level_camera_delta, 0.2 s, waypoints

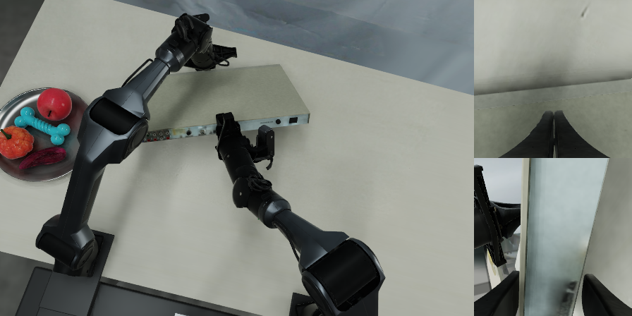R 52 812 355, -25 48 84, 14 88 -46, 44. L 13 862 549, 15 95 26, 98 -19 10, 0. Camera 953, 10 94 32, 99 -11 0

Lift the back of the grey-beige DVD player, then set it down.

R500502499499500499494
